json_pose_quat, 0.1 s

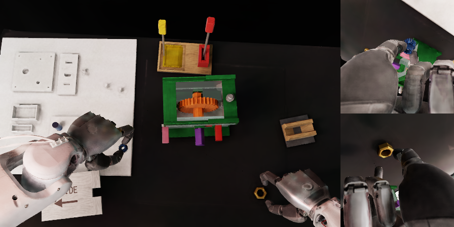R 270 -193 43, -3 29 -96, -100 -10 0, 35, tips -45 -75 199, -41 -116 198, -20 -78 101, 0 -78 92, 18 -85 81. L 370 159 131, -8 -23 -97, 95 -31 0, 13, tips -44 87 192, -42 107 192, -20 76 99, 0 77 93, 18 84 83. Camera 248 51 965, 24 0 -97, 0 -100 0
{"right": {"position": [0.270, -0.193, 0.043], "rotation": [0.100, -0.733, 0.664, 0.110], "gripper": 0.035, "thumb": [-0.045, -0.075, 0.199], "index": [-0.041, -0.116, 0.198], "middle": [-0.020, -0.078, 0.101], "ring": [0.000, -0.078, 0.092], "little": [0.018, -0.085, 0.081]}, "left": {"position": [0.370, 0.159, 0.131], "rotation": [0.071, 0.804, 0.581, -0.100], "gripper": 0.013, "thumb": [-0.044, 0.087, 0.192], "index": [-0.042, 0.107, 0.192], "middle": [-0.020, 0.076, 0.099], "ring": [0.000, 0.077, 0.093], "little": [0.018, 0.084, 0.083]}}

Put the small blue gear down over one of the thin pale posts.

{"right": {"position": [0.269, -0.193, 0.043], "gripper": 0.038, "thumb": [-0.045, -0.076, 0.199]}, "left": {"position": [0.424, 0.180, 0.123], "rotation": [0.076, 0.778, 0.616, -0.098], "gripper": 0.005}}
